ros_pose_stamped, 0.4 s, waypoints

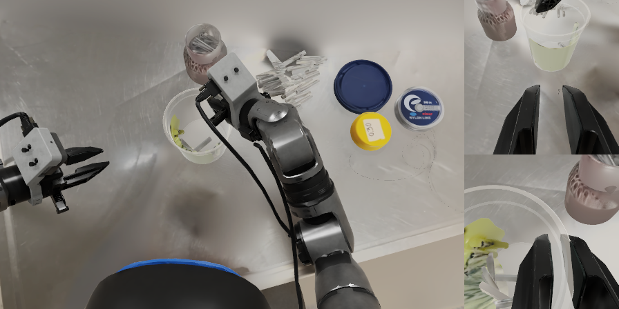R 367 13 96, 50 59 -64, 70 -71 -10, 10. L 246 177 152, 45 -72 -52, -85 -53 1, 18. Camera 106 -21 700, 26 0 -96, 2 -100 0
right_pose: {position: {x: 0.3671, y: 0.0126, z: 0.0955}, orientation: {x: -0.844, y: -0.325, z: -0.375, w: 0.203}}
right_gripper: {position: 0.0102}
left_pose: {position: {x: 0.2460, y: 0.1772, z: 0.1520}, orientation: {x: 0.765, y: -0.421, z: 0.426, w: 0.239}}
left_gripper: {position: 0.0179}

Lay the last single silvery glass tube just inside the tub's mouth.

right_pose: {position: {x: 0.3676, y: 0.0134, z: 0.0965}, orientation: {x: -0.844, y: -0.325, z: -0.375, w: 0.203}}
right_gripper: {position: 0.0356}
left_pose: {position: {x: 0.2458, y: 0.1774, z: 0.1522}, orientation: {x: 0.765, y: -0.422, z: 0.424, w: 0.239}}
left_gripper: {position: 0.0172}
